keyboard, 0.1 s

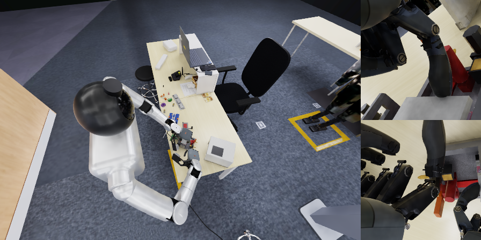R 34 1010 334, -34 94 2, 6 0 100, 36, tips 22 90 50, 6 151 132, -22 87 78, -43 102 82, -63 120 75. L 36 1035 486, 6 99 14, -94 1 34, 40, tips 20 -58 59, 15 -142 139, -18 -101 59, -38 -117 63, -56 -130 67. Camera 1081, 0 83 56, 100 0 0

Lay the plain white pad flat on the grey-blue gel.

R> z4 L> f1 x40
